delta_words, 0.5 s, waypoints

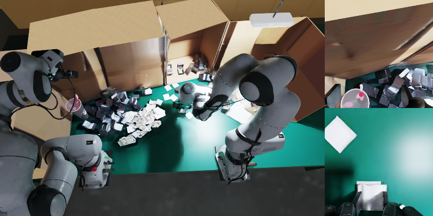R 124 1133 544, 1 99 14, 100 -1 -1, 35. L -488 762 550, 0 88 47, 100 -4 7, 89. Camera 1156, -1 90 44, 100 1 0

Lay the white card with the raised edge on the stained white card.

R left 7 down 2 away 4 tipaway 0 close 10
